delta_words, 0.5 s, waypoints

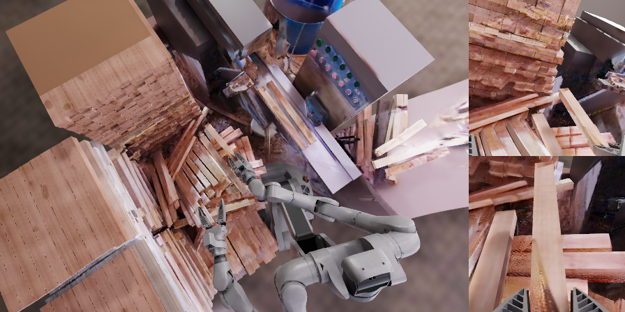R -5 1231 231, -41 62 67, 78 -14 61, 34. L -115 1062 -49, -22 33 92, 88 -33 33, 119. Camera 1208, 0 98 18, 100 0 0

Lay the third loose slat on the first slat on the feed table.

R right 134 up 95 away 90 tipnear 5 cw 3 tipleft 6 close 34 L right 0 tipaway 0 close 1
